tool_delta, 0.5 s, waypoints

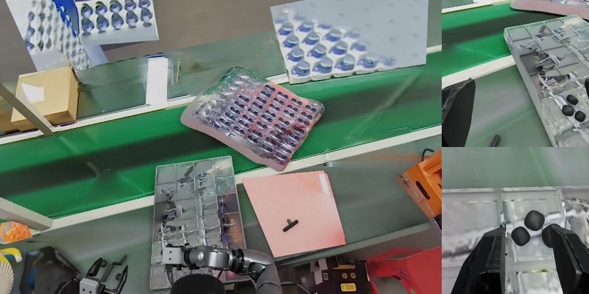R -190 1056 111, -74 67 7, 2 -9 100, 32. L -337 939 75, 25 27 93, 97 -4 -25, 80. Camera 1138, -1 90 45, 100 1 0

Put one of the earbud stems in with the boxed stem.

R510502486493503500501 L500500500500500500500
